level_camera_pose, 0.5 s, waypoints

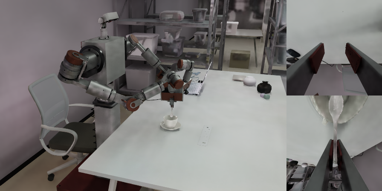R 206 742 1828, 9 87 48, -99 2 16, 6. L 278 750 2011, -22 93 30, -57 12 -81, 40. Camera 889, 0 34 94, 100 0 0
R552685707509587548401502516006 L570687753478593530443512419040

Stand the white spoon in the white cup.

R550699701509584553402500517000 L570687753478593530442512419040
